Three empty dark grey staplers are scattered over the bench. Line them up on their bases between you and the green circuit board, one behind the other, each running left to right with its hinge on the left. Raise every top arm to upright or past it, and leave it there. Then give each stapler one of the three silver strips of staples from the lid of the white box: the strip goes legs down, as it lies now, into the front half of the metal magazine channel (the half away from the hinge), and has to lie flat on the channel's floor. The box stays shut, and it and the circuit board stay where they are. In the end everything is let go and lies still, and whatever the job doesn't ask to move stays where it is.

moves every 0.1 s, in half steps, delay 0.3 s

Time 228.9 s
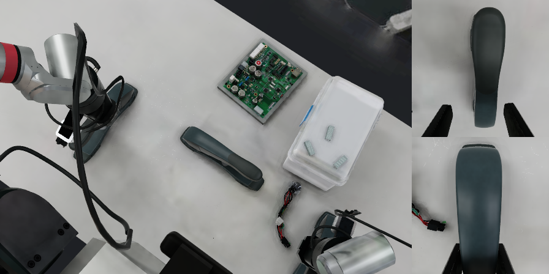C574 R566756251500600500586500449034e585675192 L436744338500600500415500553060e396635318

R495438494
R500402493
R500384490
R497376492
R495376494e522412499
R471402518502478499490e517430537
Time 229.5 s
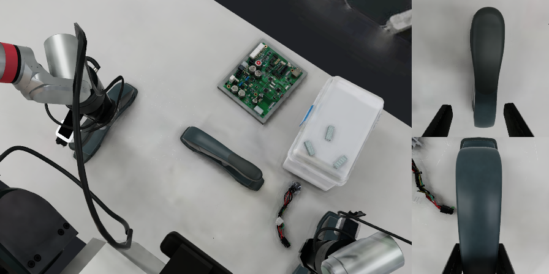C574 R564742249499600499586501449034e587668191 L436745338500600500415500553060e396635318

R450430541502458496490
R420466560502442499490
R410488574502434499490
R404498579502432499490
R404498579502432499490
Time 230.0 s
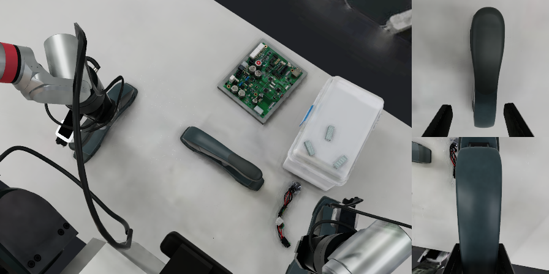C574 R557719251499600500592501462034e592654197 L436745338500600500415500553060e396635318

R404498579500432500490
R404498579499434498490e432486618
R404498579502434499490e422482608
R403498577502432499490
R406502575502434499490
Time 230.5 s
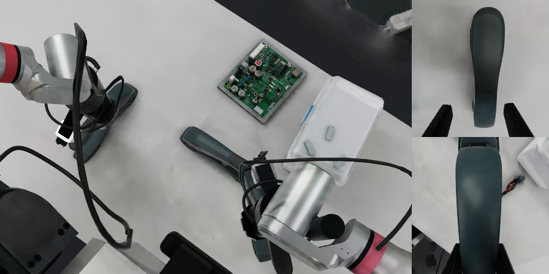C574 R531718272499600499596501528034e581653231 L436745338500600500415500553060e396635318

R405506573502434499490
R428538557500454500490e416494555
R446566541500476500490e432504539
R478590524499492496490
R482598513
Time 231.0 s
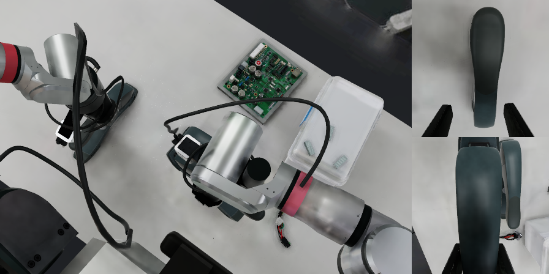C574 R506719291499600500563501577034e560652253 L436745338500600500415500553060e396635318

R487604507
R496608501e461548504
R500584500e470534502
R502558499
R502544499
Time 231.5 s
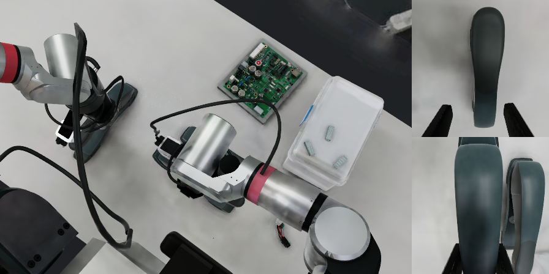C574 R499739297498600501558500581034e548659258 L436745338500600500415500553060e396635318

R500542497
R502526496499498498526
R503510498499498498526
R502502499500500500522
R502502499500500500505
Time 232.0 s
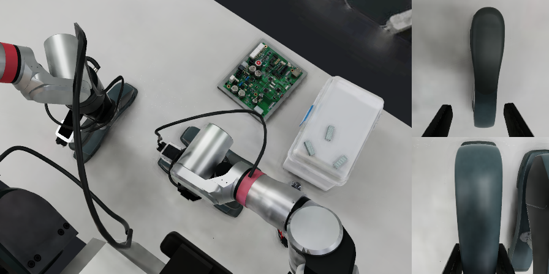C574 R499755297499600500558500581035e543666257 L436745338500600500415500553060e396635318

hold
hold
hold
hold
hold
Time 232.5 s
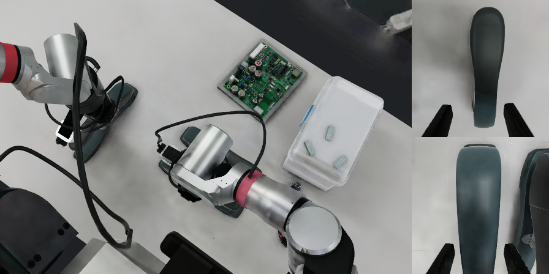C574 R499756297499600500558501582059e542667257 L436745338500600500415500553060e396635318

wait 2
R500470500 L493514507
R500440500 L484530516
R509412496 L487540509
R522400486 L496542501
R557424469 L500540497
R581454454 L500538497
R597474443 L500522497499500498460
R596478441e584458442 L500508497499500498460
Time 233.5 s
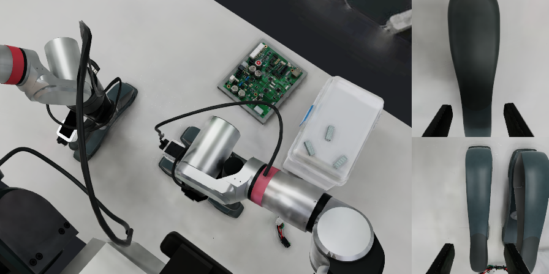C574 R503739294499600500558501582059e552657256 L434753340500600501415500553060e398640319

R596480441e578456437 L498500501500500500460
R597478443 L500498500500500500466
R596480441 L500500500500500500466
R594480439 L500500500500500500466
R594480439
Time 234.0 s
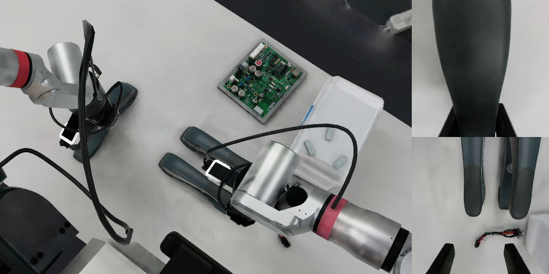C574 R527731281499600500557500582059e574647241 L434756340501600500415500553035e399643320

R594480439
R590482443
R586482445
R561488458
R539492472
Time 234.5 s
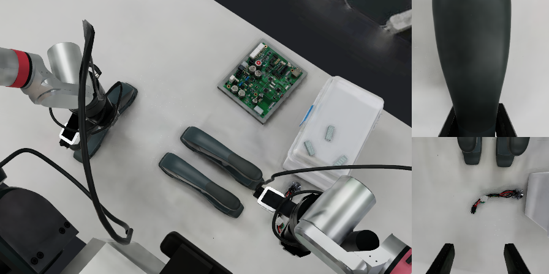C574 R552726266500600500557500582059e588639219 L434756340501600500415500553035e399643320

R513498488
R502500496
R496502498
hold
hold
